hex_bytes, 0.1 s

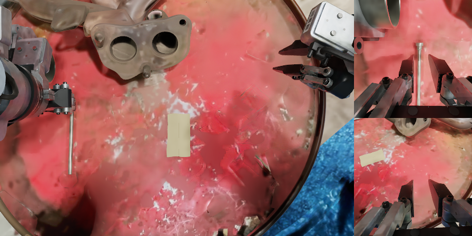R 52 583 253, -62 72 31, 36 -9 93, 23. L -271 653 229, -1 97 23, 100 1 2, 21. Camera 701, -14 94 29, 99 15 0

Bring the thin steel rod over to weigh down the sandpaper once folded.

81C7E582D80E7E37C7C7C800800800800800800CE0
